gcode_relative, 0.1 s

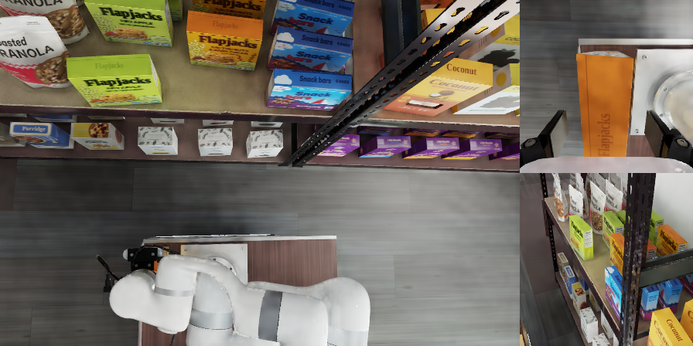R 24 158 -195, 0 0 -100, 0 -100 0, 88. Camera 150 0 850, 14 -12 -98, -2 -99 12

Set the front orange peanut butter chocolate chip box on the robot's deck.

G91 G1 X0.2 Y0.7 Z9.6 A0.0 B0.0 C0.0 S88.4
